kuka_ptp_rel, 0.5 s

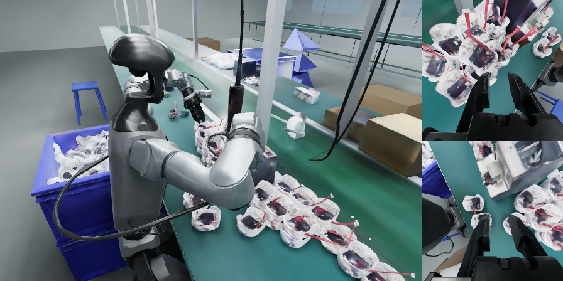R joints -81 -83 46 -27 94 72 22, 222 -97 170, 9 50 -86, 89 -43 -15, 32. L joints -74 104 -62 6 -53 40 -74, 256 266 168, 23 -53 -82, -73 -64 21, 31. Camera -50 -572 583, 34 80 -50, 92 -39 0

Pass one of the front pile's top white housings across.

R: PTP_REL {A1 -0.38, A2 -0.15, A3 0.67, A4 -0.09, A5 0.19, A6 -0.31, A7 -0.12}
R: GRIP(32.3)
L: PTP_REL {A1 -0.92, A2 -1.61, A3 0.33, A4 1.54, A5 1.29, A6 3.26, A7 0.09}
L: GRIP(31.6)
